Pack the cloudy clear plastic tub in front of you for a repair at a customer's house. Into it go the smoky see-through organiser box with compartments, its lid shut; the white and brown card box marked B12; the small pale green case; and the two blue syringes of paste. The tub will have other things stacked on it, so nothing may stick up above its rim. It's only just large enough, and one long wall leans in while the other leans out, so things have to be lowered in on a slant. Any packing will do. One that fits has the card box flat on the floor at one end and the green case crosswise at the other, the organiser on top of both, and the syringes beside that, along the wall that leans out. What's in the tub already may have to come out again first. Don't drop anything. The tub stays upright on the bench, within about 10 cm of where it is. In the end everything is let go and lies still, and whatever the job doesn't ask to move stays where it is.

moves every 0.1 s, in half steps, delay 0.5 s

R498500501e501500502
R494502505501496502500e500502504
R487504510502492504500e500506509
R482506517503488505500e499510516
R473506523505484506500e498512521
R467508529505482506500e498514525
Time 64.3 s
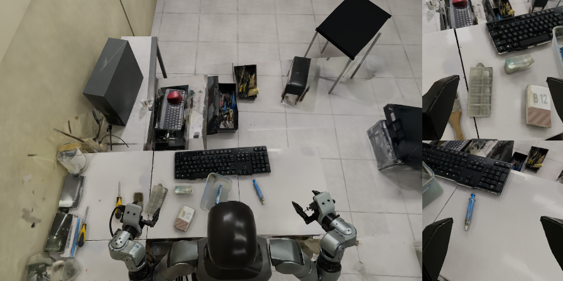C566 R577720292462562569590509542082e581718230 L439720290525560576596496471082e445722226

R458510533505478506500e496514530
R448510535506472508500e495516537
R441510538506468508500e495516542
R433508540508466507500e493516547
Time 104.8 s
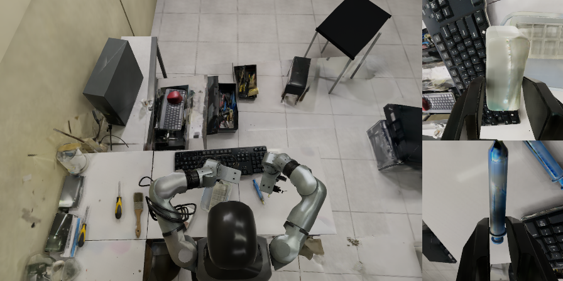C566 R560748315530595491417531546013e568678290 L509738317509598517472519406033e463674290

hold
L500514500
L500526500500500500490
L500534500
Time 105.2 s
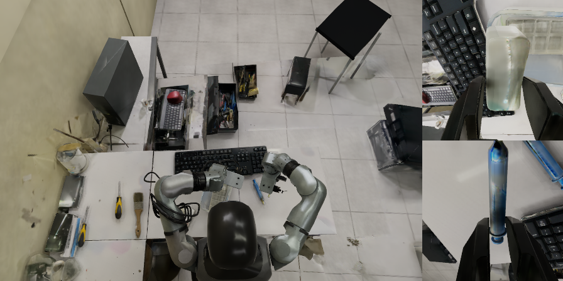C566 R560748315530595491417531546013e568678290 L509738314502598517470517406033e467672291

L499532503
L502526504
L500526504
L498528505
L498532505
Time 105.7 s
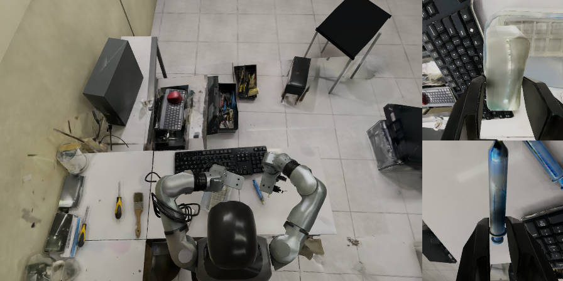C566 R560748315530595491417531546013e568678290 L509741314502599517470517406033e468674291

L498532505
L498524505
L499522507
L501526506
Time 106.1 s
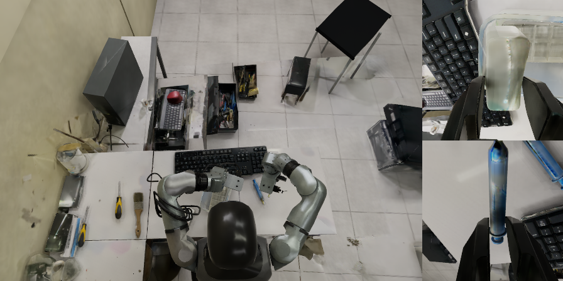C566 R560748315530595491417531546013e568678290 L509746313502599516471516406033e468678293

L501532506
L499524507
L501522506
L501524506
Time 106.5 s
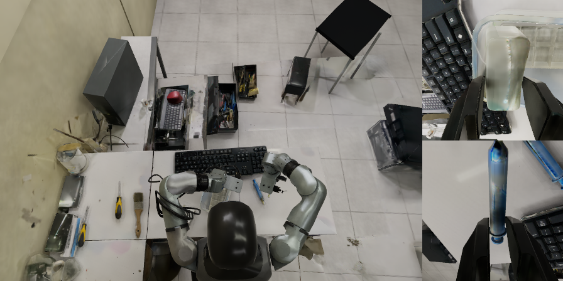C566 R560748315530595491417531546013e568678290 L509752313502599516471516406033e469681294

L502522504
L501516506
L501512506
L500512504
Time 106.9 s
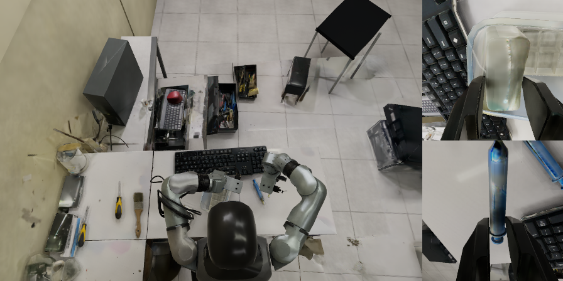C566 R560748315530595491417531546013e568678290 L509756313502599516471516406033e470685294

L498508505503502501514
L497504503503502501506
L499502503
hold
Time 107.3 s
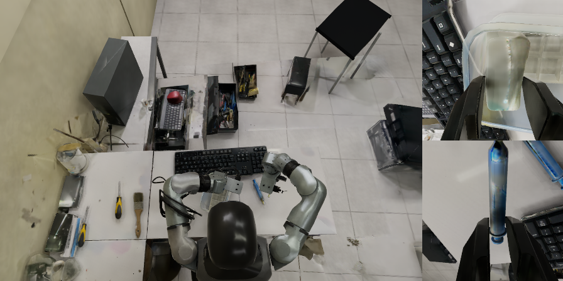C566 R560748315530595491417531546013e568678290 L510760314502599516471516406033e471687295

hold
hold
hold
L497490499
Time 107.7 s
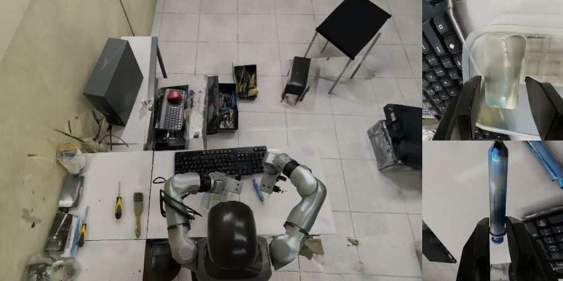C566 R560748315530595491417531546013e568678290 L510761314502599517471517406040e471688295

L496478500
L495468498
L498476496
L501474493497500499537
L502470495497500499537
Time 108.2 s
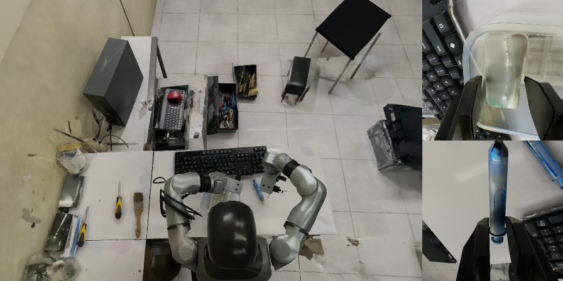C566 R560748315530595491417531546013e568678290 L510761314502598518471517406039e471688295

L500468496497500499524
L502472495495512498506
L502472495493526499500
L504472498493536499500
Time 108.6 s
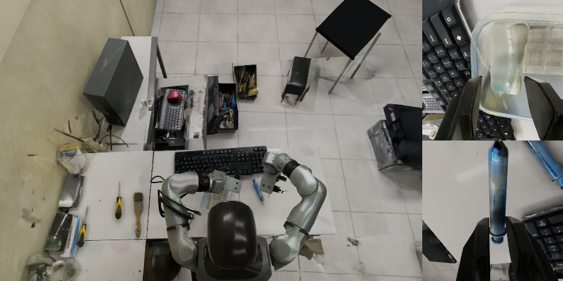C566 R560748315530595491417531546013e568678290 L509757315501598519470518406046e470684294

L501474497492540502500
L501474497492540502500
L500472500492540502500
L499482503496524502500
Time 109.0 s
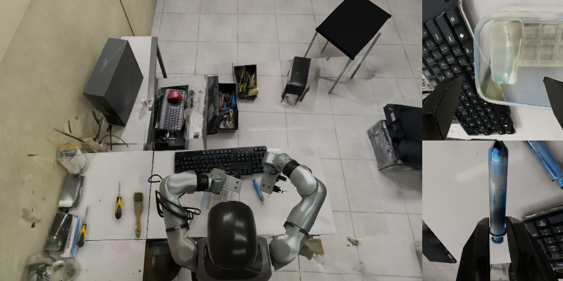C566 R560748315530595491417531546013e568678290 L509751314502599517466516407076e468681293

L501490502498512501500
L499496503
L501496502
L500496504
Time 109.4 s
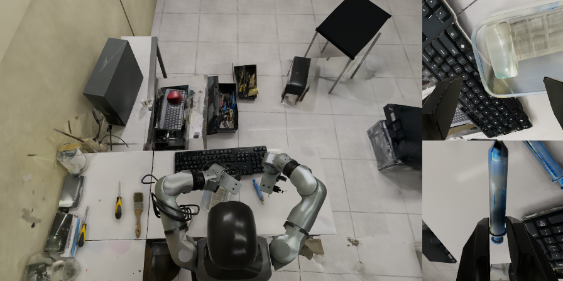C566 R560748315530595491417531546013e568678290 L509747312505599511445512417076e466676292

L499498503
hold
hold
hold
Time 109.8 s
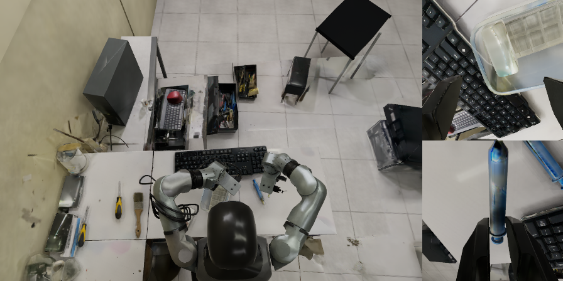C566 R560748315530595491417531546013e568678290 L509745311506599509439510422076e465675291

L501498502e497500499
L500498504503506497500e495500498
L501498506505514496500e489500496
L500500504508524494500e482500495
L500500500508534494500e480502494
L495502494508542494500e473502490
L491506486508548494500e471504489
L485508476506554495500e467504486
L480512465504558498500e466506485
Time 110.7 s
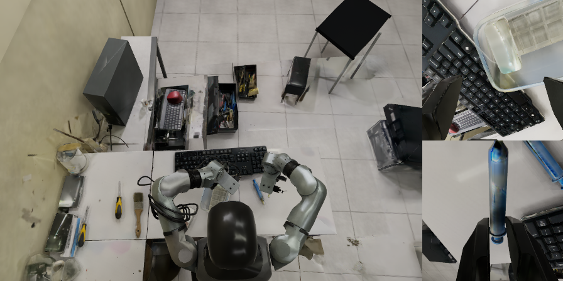C566 R560748315530595491417531546013e568678290 L508744313508599511436513425076e464675291

L472516454499562503500e466506485
L462522443496566506500e467506482
L451524432493566508500e466506478
L441526421489566510500e465506477
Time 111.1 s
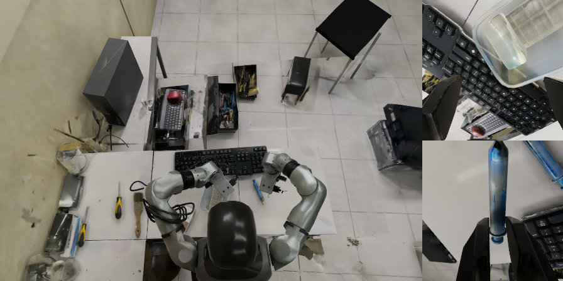C566 R560748315530595491417531546013e568678290 L506744312515598514421520443076e459675289

L433528417484564514500e467508476
L427528413482560517500e469508477
L422524413480556518500e472508478
L421520415479552516500e476506476
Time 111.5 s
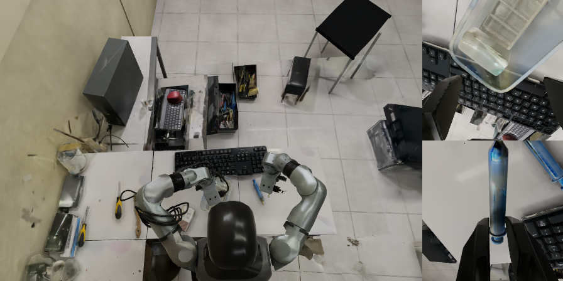C566 R560748315530595491417531546013e568678290 L500745306518598511407521470076e453676286

L424516421477546517500e479506479
L428514430479538516500e483506483
L439510440480532514500e487506486
L452508449484524512500e490506489
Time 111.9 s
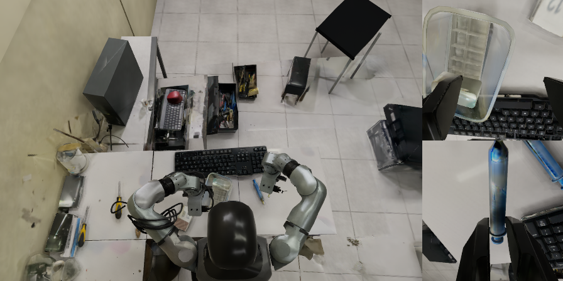C566 R560748315530595491417531546013e568678290 L484749291511599498401512508076e447677281

L471504465488516508500e495504494
L486504475491508504500e497504499
L496504482492504502500
L500504485494502501500
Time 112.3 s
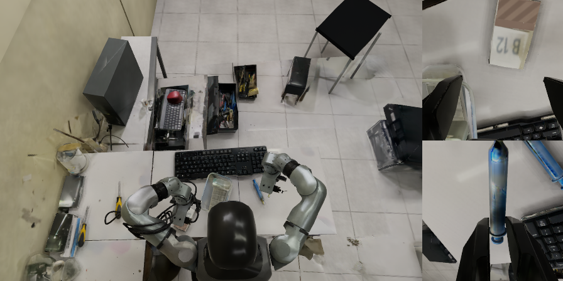C566 R560748315530595491417531546013e568678290 L470751280500599487405504531076e443677277

L501502488
L501502488
L503502488
L501502488
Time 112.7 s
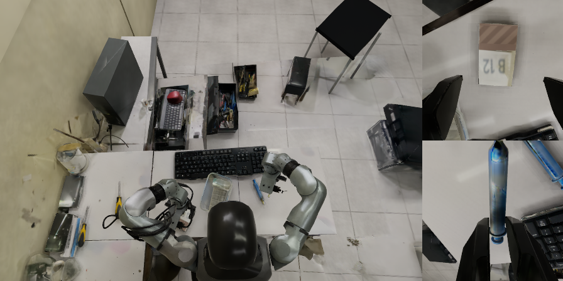C566 R560748315530595491417531546013e568678290 L465751277494598483408501539076e442678276

L501502493
L500500496
hold
L500516500e503508507
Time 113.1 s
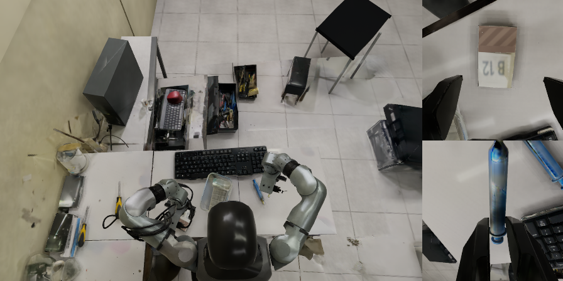C566 R560748315530595491417531546013e568678290 L464751276494598482408501539076e442678276

L498548501499498503500e510526522
L498580505e516544534
L498574510504498505500e515544528
L499540516507500501500e507524515
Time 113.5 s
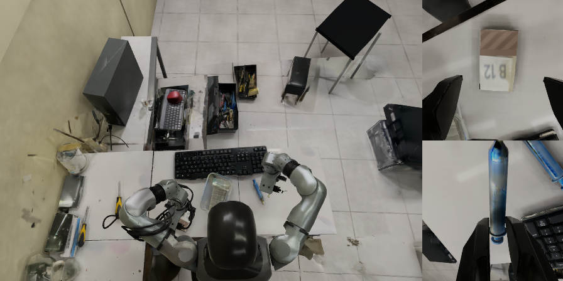C566 R560748315530595491417531546013e568678290 L464751275494598481408502540076e442678276

L499512516507500501500
L500502513
L500500509
L499500507
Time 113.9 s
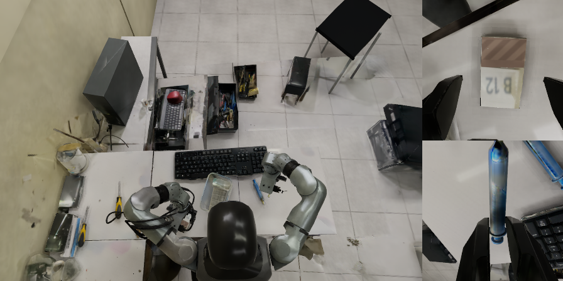C566 R560748315530595491417531546013e568678290 L465760273492597477408502539076e443683279

L499500507
L498500505
hold
hold
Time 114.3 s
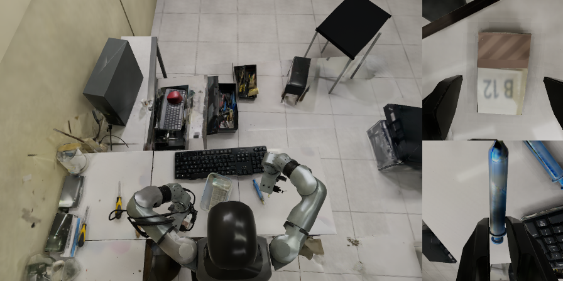C566 R560748315530595491417531546013e568678290 L465764274492597479408501539076e444685281

hold
hold
L501512502
L503524501
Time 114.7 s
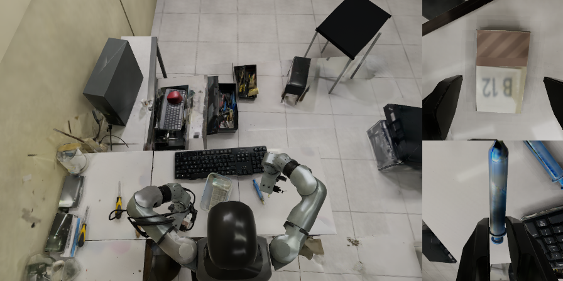C566 R560748315530595491417531546013e568678290 L465764274492597479408501539076e444685281

L503532501
L503530501502502499500
L502522504
L503516501
L503508501500500500460
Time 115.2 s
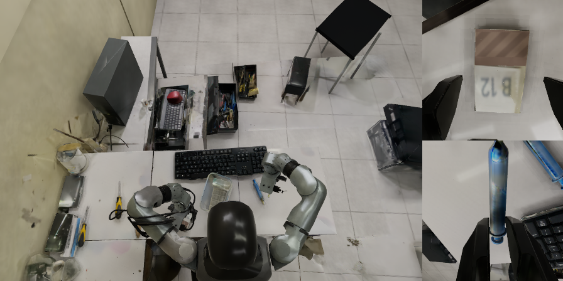C566 R560748315530595491417531546013e568678290 L465764275492598480408500540076e444686281

L502504499499500498460
L499502498499500498460
L499502498498500501460
L499502498498500501460
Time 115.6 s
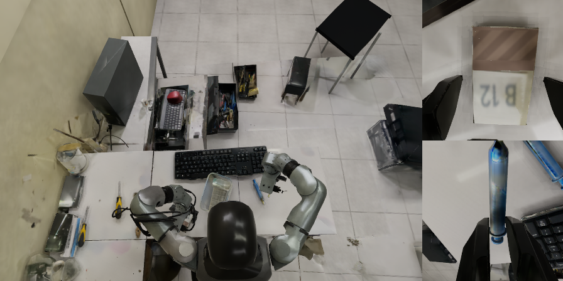C566 R560748315530595491417531546013e568678290 L465769275492598480408500540076e446689283

L499502498498500501460
L499502498500498500460
L499490498
L499476498
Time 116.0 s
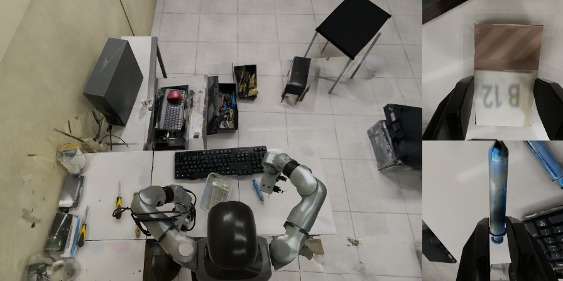C566 R560748315530595491417531546013e568678290 L465770275492598480409501540051e446690283

L500466496
L503464488
L503472488
L502472490
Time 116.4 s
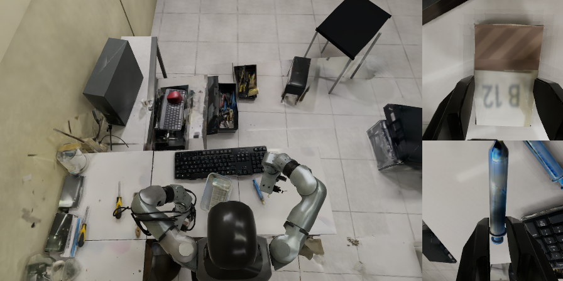C566 R560748315530595491417531546013e568678290 L465770275492598480409501541051e446690283

L500468491
L502464490
L504464489
L504464489
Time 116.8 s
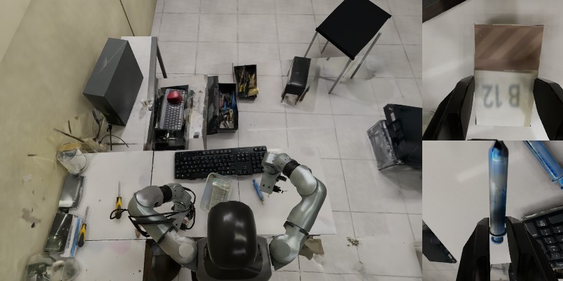C566 R560748315530595491417531546013e568678290 L465765276492598482408499539051e444686282

L502464490
L502468490
L502470490
L502468490
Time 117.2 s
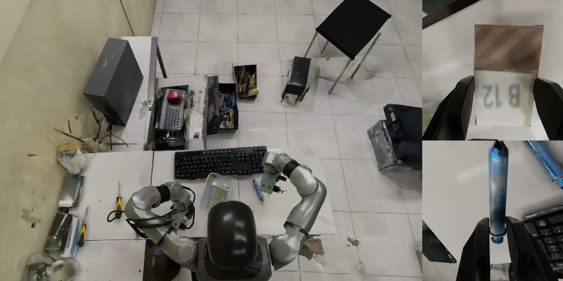C566 R560748315530595491417531546013e568678290 L465760276492598482408499539051e443683280

L502466490
L502464490
L502464490
L502464490
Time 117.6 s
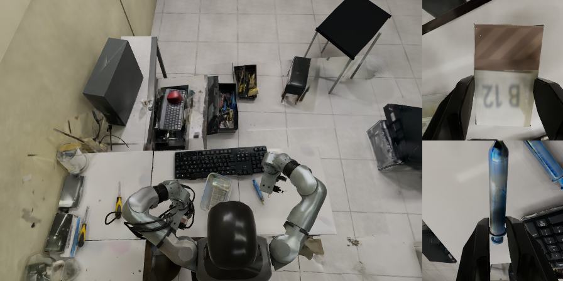C566 R560748315530595491417531546013e568678290 L465755276492598482408499539051e443680278

L502470490
L504482489
L502492490
L503496492
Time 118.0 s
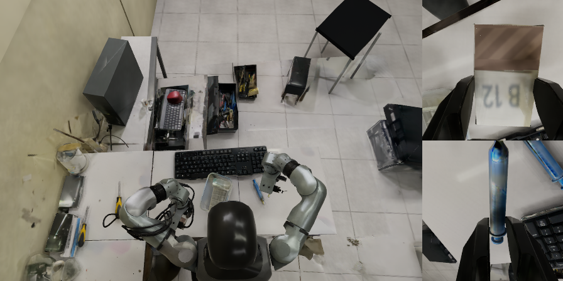C566 R560748315530595491417531546013e568678290 L465748276492598482408499539051e442676276

L502496495
L503496497
L503496497
L503498497
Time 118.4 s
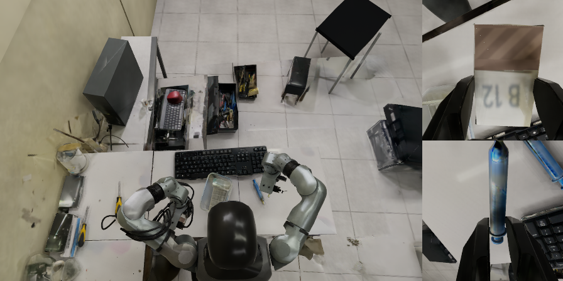C566 R560748315530595491417531546013e568678290 L465744276492598482408500539051e442674274

hold
hold
hold
hold
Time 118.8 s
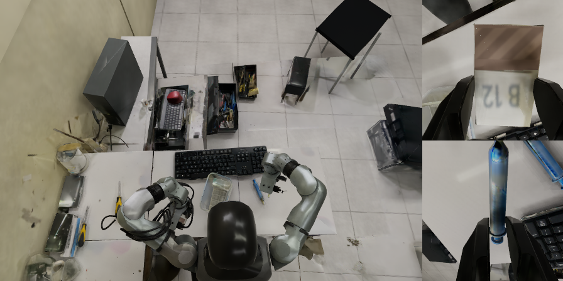C566 R560748315530595491417531546013e568678290 L465744275492598481408500539051e442674274

L502500504e504500505
L510500513497498499490e511500515
L524502528496494495490e522500529
L542504542494490492490e535502543
L560504554495486489490e547504549
L579504561495484485490e555510552
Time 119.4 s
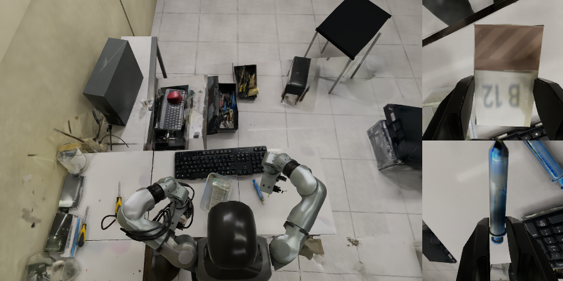C566 R560748315530595491417531546013e568678290 L465744275492598480408501540051e442674274

L597504563496484478490e560516549
L608504558498486472490e562520544
L612500552498486472490e559520537
L603498542498488472490e553520528
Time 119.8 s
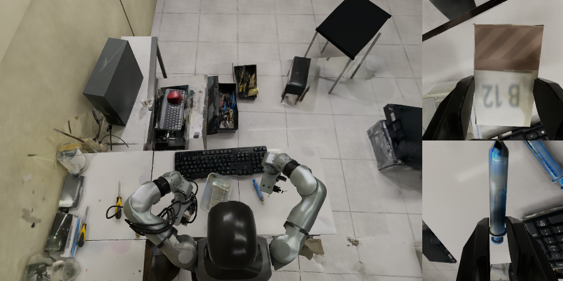C566 R560748315530595491417531546013e568678290 L470744279493597476408503538051e447675280

L588494534499488474490e542518520
L560494525501492482490e525510511
L532494516502494490490e511504504
L514494511502496495490
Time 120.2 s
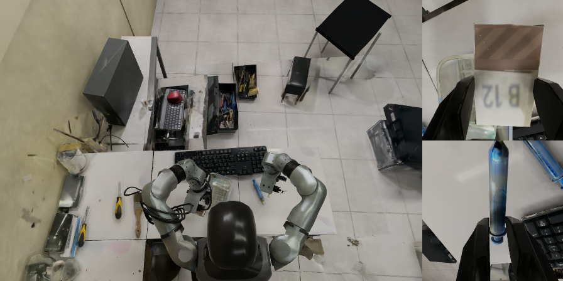C566 R560748315530595491417531546013e568678290 L487746288505596472407515533051e458677289

L506494508
L506494508
L505494506
L505494506
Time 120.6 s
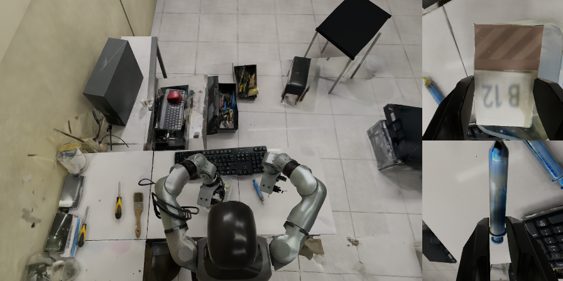C566 R560748315530595491417531546013e568678290 L500746292517594470408526528051e466681293

L503496507
L503496505
L502498504
hold
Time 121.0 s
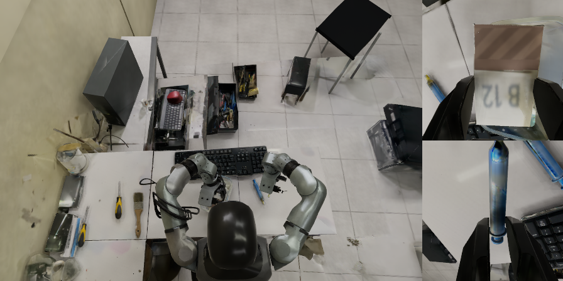C566 R560748315530595491417531546013e568678290 L501746292518594470408527528051e466681293

hold
hold
hold
hold
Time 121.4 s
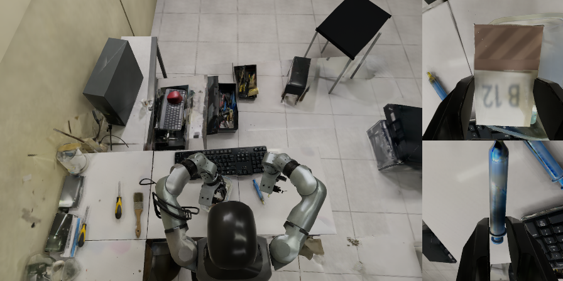C566 R560748315530595491417531546013e568678290 L501746293519594471408527527051e466681293

L500500500500498500490
L501502502
L499502503
L498516501
L498528501
L496536502
L498536505
L498524505
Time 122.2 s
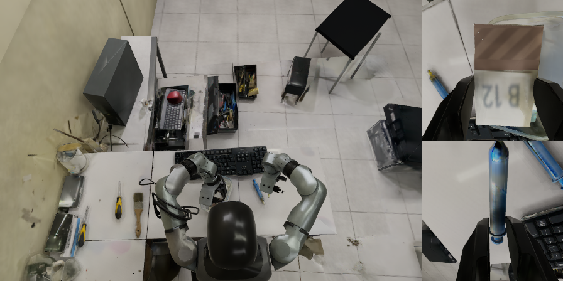C566 R560748315530595491417531546013e568678290 L502746293520594472408528526051e466681293

L495524504
L495528504
L495536503
L495526504
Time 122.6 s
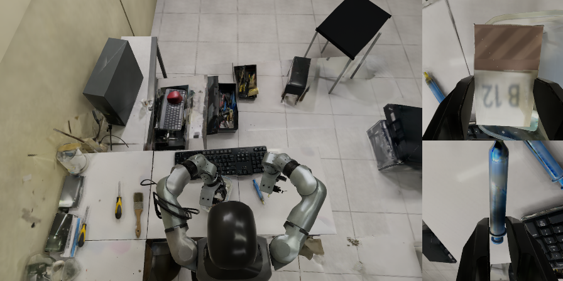C566 R560748315530595491417531546013e568678290 L502750293521593471408529525051e466684294

L495526504
L498530501
L498528501
L497520503
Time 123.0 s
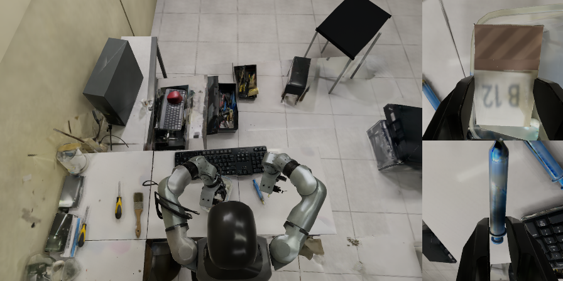C566 R560748315530595491417531546013e568678290 L502754293521593471408529525051e467687294

L497516503
L496516502
L496512502501500502514
L496506502501500502509
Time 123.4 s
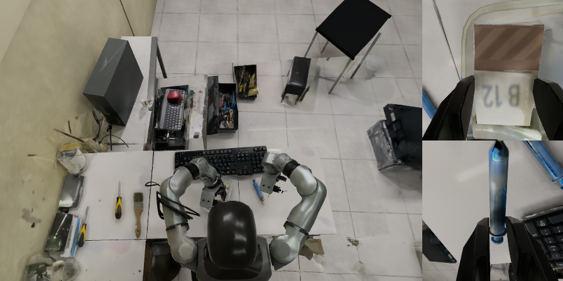C566 R560748315530595491417531546013e568678290 L502759293521593471408529526050e467690294

L496504502501500502506
L496504500
L496504500
L497504499
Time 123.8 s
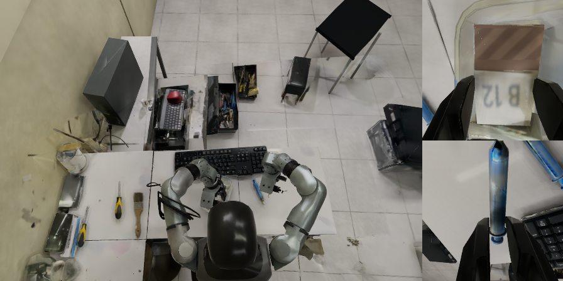C566 R560748315530595491417531546013e568678290 L502761293521594471408528525051e468692295

L496492500
L496478500
L497468499
L500474496
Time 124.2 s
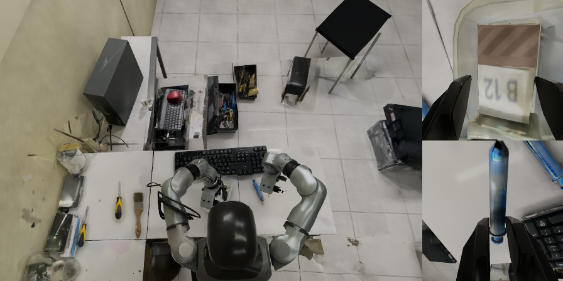C566 R560748315530595491417531546013e568678290 L502761293521594472407528525059e468692295

L501476493
L501472493
L502466495
L502476495
